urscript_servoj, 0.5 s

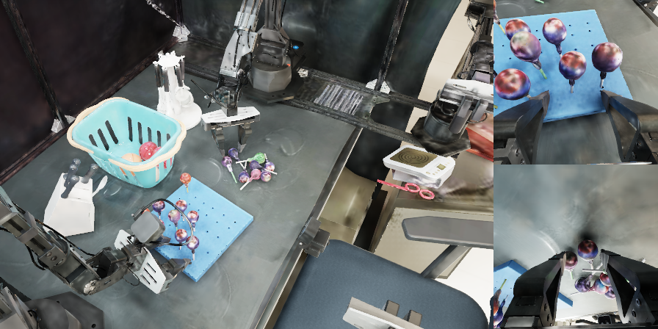R joints 5 2 42 5 33 131, -46 -133 25, -8 22 -97, -64 -76 -11, 42. L joints -20 2 80 -3 -46 3, -89 189 24, -25 -79 -57, -95 31 -2, 63. Camera -426 516 782, 31 -60 -73, -89 -46 1
servoj([0.0924, 0.0403, 0.7316, 0.0904, 0.5782, 2.2826]) # right
rq_move(83) # right
servoj([-0.3419, 0.0322, 1.3969, -0.0546, -0.8064, 0.0603]) # left
rq_move(0) # left

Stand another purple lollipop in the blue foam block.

servoj([0.0992, 0.0491, 0.7463, 0.0927, 0.5743, 2.2780]) # right
servoj([-0.3384, 0.0527, 1.4021, -0.0597, -0.7867, 0.0546]) # left
